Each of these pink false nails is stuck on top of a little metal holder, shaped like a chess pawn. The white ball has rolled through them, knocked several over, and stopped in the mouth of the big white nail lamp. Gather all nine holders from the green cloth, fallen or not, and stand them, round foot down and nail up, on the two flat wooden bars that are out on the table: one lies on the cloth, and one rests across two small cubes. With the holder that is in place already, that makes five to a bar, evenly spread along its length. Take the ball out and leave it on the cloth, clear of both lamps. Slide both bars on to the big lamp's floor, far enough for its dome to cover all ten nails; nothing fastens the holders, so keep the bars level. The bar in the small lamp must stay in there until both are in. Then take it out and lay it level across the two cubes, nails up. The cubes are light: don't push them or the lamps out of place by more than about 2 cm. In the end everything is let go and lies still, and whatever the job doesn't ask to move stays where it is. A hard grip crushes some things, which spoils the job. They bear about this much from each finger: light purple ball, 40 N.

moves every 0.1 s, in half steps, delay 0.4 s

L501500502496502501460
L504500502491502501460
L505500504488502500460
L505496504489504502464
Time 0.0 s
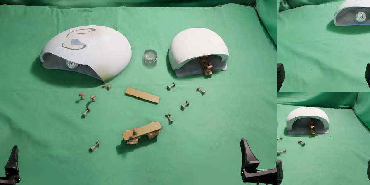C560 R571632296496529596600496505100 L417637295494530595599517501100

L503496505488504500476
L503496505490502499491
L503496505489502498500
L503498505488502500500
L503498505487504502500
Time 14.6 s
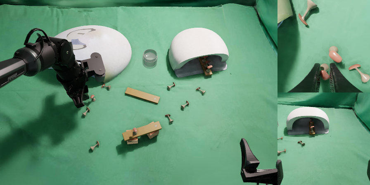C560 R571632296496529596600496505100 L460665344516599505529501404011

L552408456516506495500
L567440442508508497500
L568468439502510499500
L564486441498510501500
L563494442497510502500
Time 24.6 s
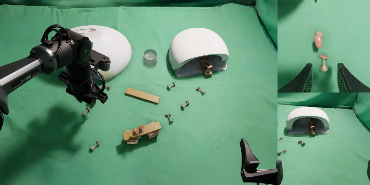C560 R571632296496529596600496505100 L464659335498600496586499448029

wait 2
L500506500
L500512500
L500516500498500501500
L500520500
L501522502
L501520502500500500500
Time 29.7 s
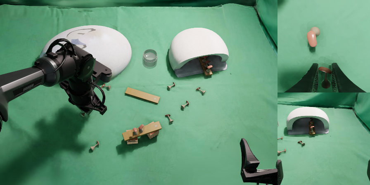C560 R571632296496529596600496505100 L463664331495600503581506442015

L531478482538530478500
L530476480537530476500
L532476479536530474500
L533476478535530473500
L535474477532530469500
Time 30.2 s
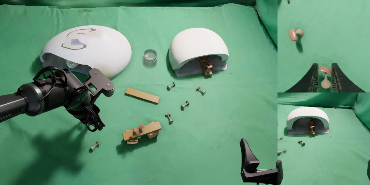C560 R571632296496529596600496505100 L466661327507596528569516429015

L536472474531528467500
L536470474529528464500
L535472473528528462500
L533470471524528460500
L533468471521528460500
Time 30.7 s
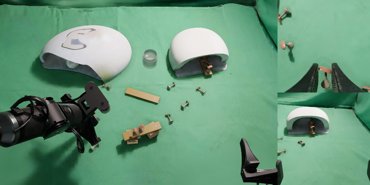C560 R571632296496529596600496505100 L470658322529585544557522421015

L534466468518528457500
L536466467515526454500
L536466464510524453500
L535466465507522452500
L526476474501516466500
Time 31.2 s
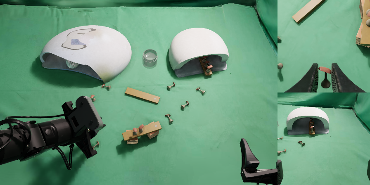C560 R571632296496529596600496505100 L476655317556568548546523414015

L521480474498514468500
L518484476496512472500
L518484476495512470500
L516486480496510476500
L514486481495510477500
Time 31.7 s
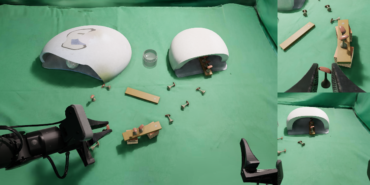C560 R571632296496529596600496505100 L481650311578547542539516409015

L513486480494510476500
L513484480491510472500
L513484480491510475500
L509486485492506481500
L506490487495504489500
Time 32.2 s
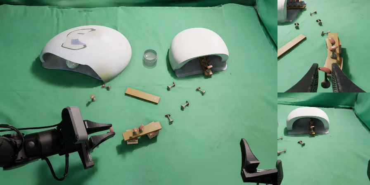C560 R571632296496529596600496505100 L483648309586536535535509407015

L503492491497502492500
L503494493498502494500
L503494493497500495500
L503494493
L503496493
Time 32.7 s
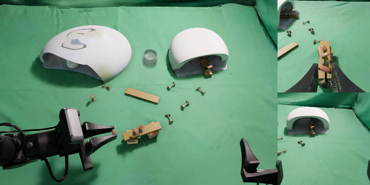C560 R571632296496529596600496505100 L485647307591528530531502405015

L501496497
hold
hold
hold
hold
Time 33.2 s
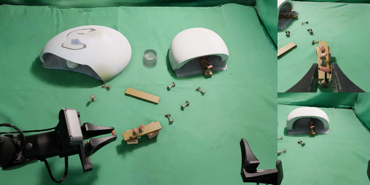C560 R571632296496529596600496505100 L485646306592527530531500405015

L518504510
L534508516
L533508517
L526516518
L523524516
L522524515
L520518513
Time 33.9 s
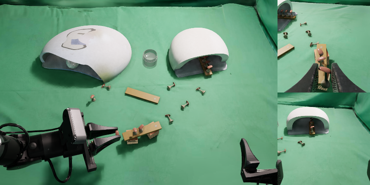C560 R571632296496529596600496505100 L488647306592526529531498405015

L518512512506500498500
L517512511506500498500
L517510511506500498500
L517510511506500501500
L515508509
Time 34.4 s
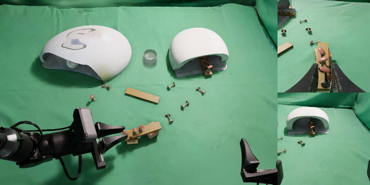C560 R571632296496529596600496505100 L492651308592527530532498405015

L512506507
L509504506
L506500506
L505498504
L505498504
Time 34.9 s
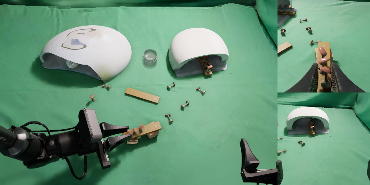C560 R571632296496529596600496505100 L494654310591526531532499405015

L505500504
L502500503
hold
hold
hold
L500500500500500500514
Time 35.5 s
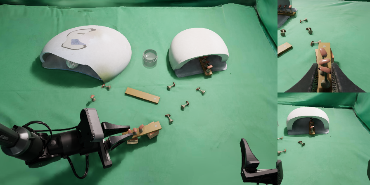C560 R571632296496529596600496505100 L495654310591526531532500405015

L500500500500500500508
hold
hold
hold
hold
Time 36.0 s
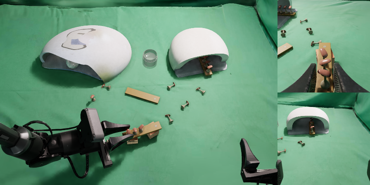C560 R571632296496529596600496505100 L495654310591526531532501405022

hold
L500484500
L500466500
L497458507499498503500
L494462509497494509500
L489480519493486522500
L482496531488476529500
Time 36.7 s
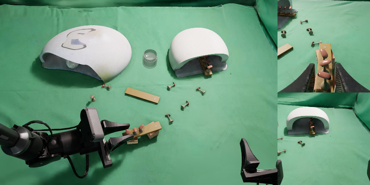C560 R571632296496529596600496505100 L495653311591526531532501405023

L477506541483468533514
L472508549480462532514
L471506550476460530508
L470504549475458528500
L470502546473458525500
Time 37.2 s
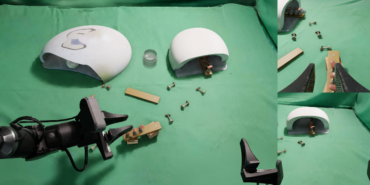C560 R571632296496529596600496505100 L494647314586535538539503408026

L469502544474456522500
L471500543472456519500
L471498540470456517500
L474500536469458515500
L474506534467456515500
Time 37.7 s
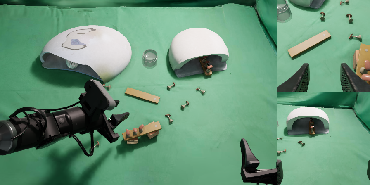C560 R571632296496529596600496505100 L489648325565557551561502421037

L473512532467456515500
L472512530467458515500
L474512529467458515500
L474512526466458513500
L473514528464456511500
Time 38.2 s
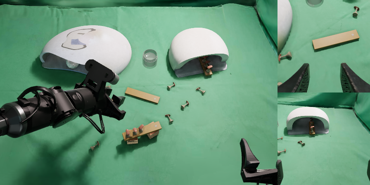C560 R571632296496529596600496505100 L485647334543572555582496442037

L472516526463456510500
L469520525463456510500
L469522525463456510500
L471528521465460509500
L473530518468464509500
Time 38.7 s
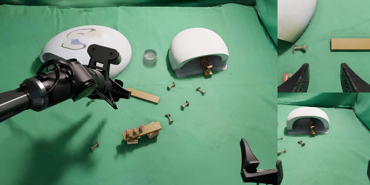C560 R571632296496529596600496505100 L483648341522585547594494467037

L477526513471470507500
L479522509476476506500
L482516505480480506500
L482514502482482505500
L484514501483482504500
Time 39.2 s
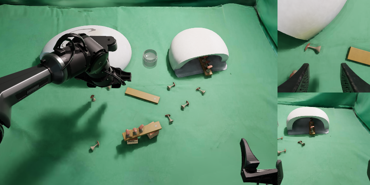C560 R571632296496529596600496505100 L479654348507594532600495493037

L485512503483482504500
L485512503486484504500
L484508498489488505500
L485502495492492503500
L488498493494494502500
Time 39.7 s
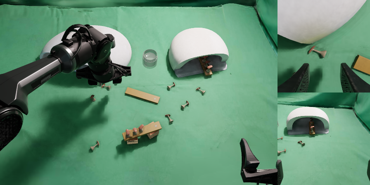C560 R571632296496529596600496505100 L478657351502597522600497505037

L489498495494494502500
L489498495497496502500
L488498493497496502500
L491498494
L492498496
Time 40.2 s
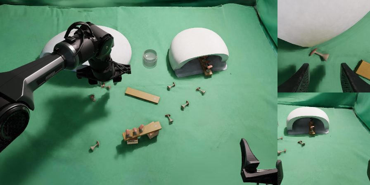C560 R571632296496529596600496505100 L477659351500598519600498509037

L495498496
L496498498
hold
hold
hold
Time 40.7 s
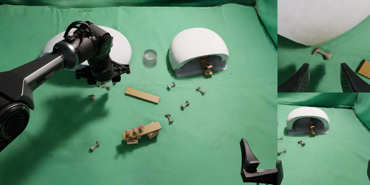C560 R571632296496529596600496505100 L476659351499599517599499511037

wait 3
L499522506500502500500
L498542511500506500500
L497554514
L501560516
L502542511
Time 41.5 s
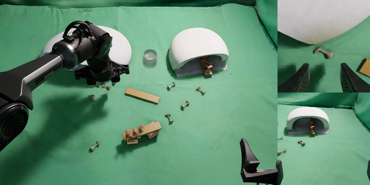C560 R571632296496529596600496505100 L476659350499599517599499512037

L504524507
L504512507
L503508505
L503508505
L505506504
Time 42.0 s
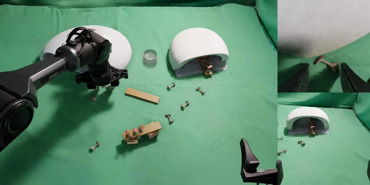C560 R571632296496529596600496505100 L475666352499599516599499511037

L502504503500502500495
L501502502500500500495
L501498502502500499494
L502498503502500499494
L501498502502500499494
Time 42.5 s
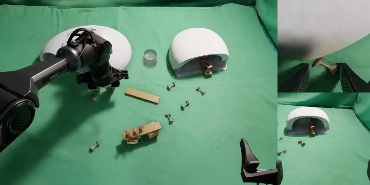C560 R571632296496529596600496505100 L475668352499599516600499510036

L500498500500500500494
L500498500500500500495
L500498500500500500495
L502486489500500500507
L506472480498502501500
